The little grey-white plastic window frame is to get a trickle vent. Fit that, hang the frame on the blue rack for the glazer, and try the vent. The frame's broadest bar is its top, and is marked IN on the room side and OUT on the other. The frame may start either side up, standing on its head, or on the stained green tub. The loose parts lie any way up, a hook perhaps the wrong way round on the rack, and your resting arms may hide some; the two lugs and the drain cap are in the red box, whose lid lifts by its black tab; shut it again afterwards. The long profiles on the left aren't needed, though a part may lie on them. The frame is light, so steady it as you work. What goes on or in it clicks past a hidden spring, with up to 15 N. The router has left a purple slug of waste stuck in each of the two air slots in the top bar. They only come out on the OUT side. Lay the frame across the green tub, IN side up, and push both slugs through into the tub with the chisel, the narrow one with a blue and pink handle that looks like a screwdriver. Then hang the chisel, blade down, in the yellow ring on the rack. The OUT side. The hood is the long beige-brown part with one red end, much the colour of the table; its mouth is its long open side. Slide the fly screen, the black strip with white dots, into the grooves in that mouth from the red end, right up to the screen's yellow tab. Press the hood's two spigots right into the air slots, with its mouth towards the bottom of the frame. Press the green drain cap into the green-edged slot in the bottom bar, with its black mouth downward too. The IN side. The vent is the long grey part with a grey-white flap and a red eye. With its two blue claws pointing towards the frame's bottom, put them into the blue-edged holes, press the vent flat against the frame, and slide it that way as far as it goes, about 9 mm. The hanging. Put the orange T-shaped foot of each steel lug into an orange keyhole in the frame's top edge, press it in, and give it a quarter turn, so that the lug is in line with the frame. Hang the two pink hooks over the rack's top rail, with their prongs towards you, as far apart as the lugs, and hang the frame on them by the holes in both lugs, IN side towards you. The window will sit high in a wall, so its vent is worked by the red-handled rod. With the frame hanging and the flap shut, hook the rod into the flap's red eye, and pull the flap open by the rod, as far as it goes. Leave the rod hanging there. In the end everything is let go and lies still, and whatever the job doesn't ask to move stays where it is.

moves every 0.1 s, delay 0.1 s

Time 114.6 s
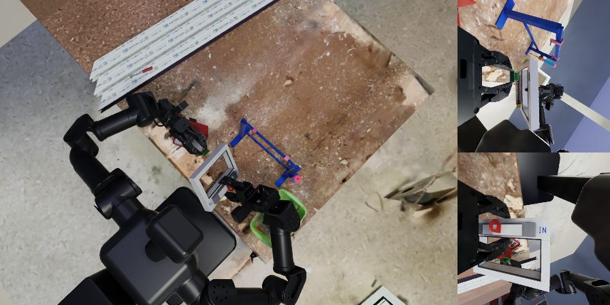C579 R499822277431568523465440572054e555796181 L483820313570522432449449431035e367787313

R499499501 L512489497
R499499502 L505495498
L502499499
hold
hold
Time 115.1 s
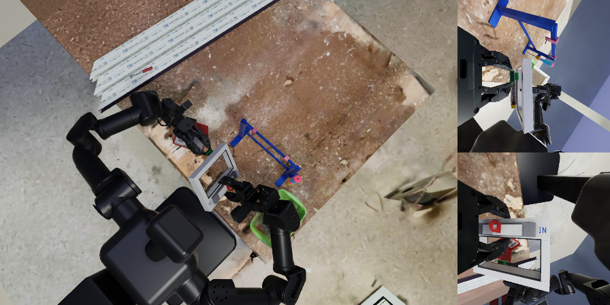C579 R499822277431568523465440572054e555796181 L487816312570522432449449431035e370788315

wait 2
L502497499
L504495500500501499490
L505494500
L506495500
L506495500
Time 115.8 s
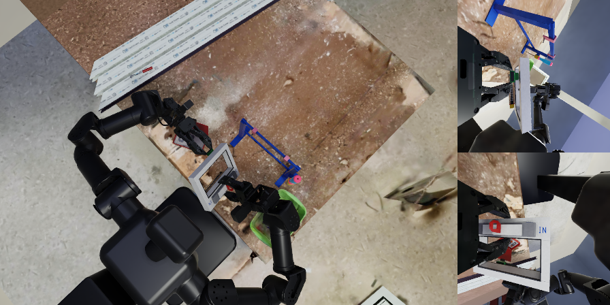C579 R499822277431568523465440572054e555796181 L488815311569521431448449431035e371788316

L506495500
L504497500
L502498499
hold
hold
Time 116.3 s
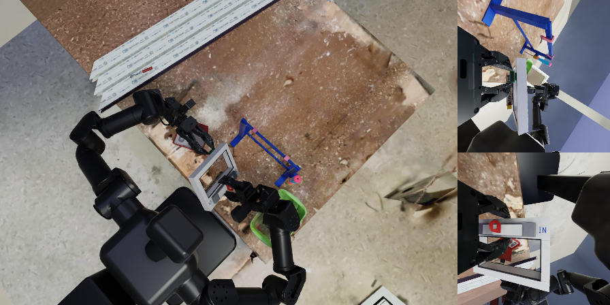C579 R499822277431568524465440572054e555796181 L490813312570521431448449431035e373789317

hold
L502498499
L505496499
L506495499
L506495498
L504496499
L502497498
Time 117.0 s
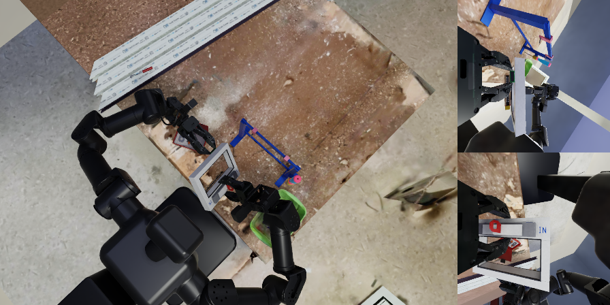C579 R499822278431568524465440572054e555796181 L492812312570522432448449431035e374789317

L501497498
L501497498
L501497498
L501497498
L501497498
L501497498
L500499499
L500500500500500500490
L500500499500500500514
L500500499500500500514
L500500499500500500512
L500501501500500500506
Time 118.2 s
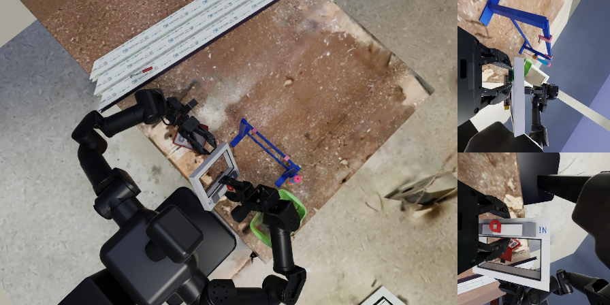C579 R499822278431568524465440572054e555796181 L493812311570522432448449431044e374789318

hold
hold
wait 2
L491497510
L481494518
L482497520501500501500
